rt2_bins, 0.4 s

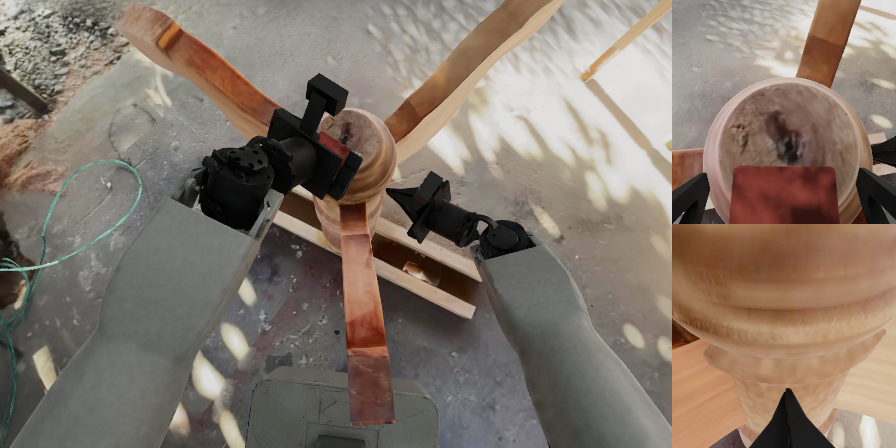R 602 -72 637, 49 80 -35, 85 -53 0, 0. L 627 33 777, 59 -38 -71, -54 -84 0, 89. Camera 392 -12 1260, 23 6 -97, 7 -100 -5

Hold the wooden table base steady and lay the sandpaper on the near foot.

0 128 128 128 128 128 128 255 128 127 124 128 128 128 2
